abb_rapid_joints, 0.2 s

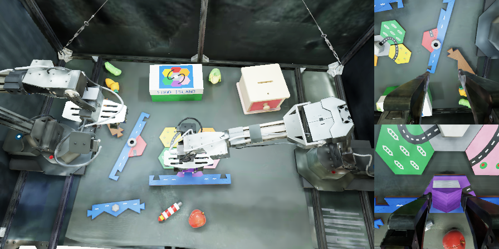R joints 5 31 -11 0 69 92, -61 18 57, -1 1 -100, 8 -100 -1, 38. L joints -1 -27 22 -1 94 90, 1 249 250, 0 0 -100, 3 100 0, 40. Camera -271 19 890, 41 1 -91, 5 -100 1
T_ROB_R: MoveAbsJ [5.5,30.6,-10.8,0.2,68.7,92.2], vmax, fine, tool0;
T_ROB_R: g_MoveTo 37.7;
T_ROB_L: MoveAbsJ [-0.7,-26.9,21.8,-0.9,94.2,89.9], vmax, fine, tool0;
T_ROB_L: g_MoveTo 39.6;

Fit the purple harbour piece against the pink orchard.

T_ROB_R: MoveAbsJ [4.9,31.1,-10.7,0.2,68.8,92.5], vmax, fine, tool0;
T_ROB_R: g_MoveTo 0.0;
T_ROB_L: g_MoveTo 40.2;
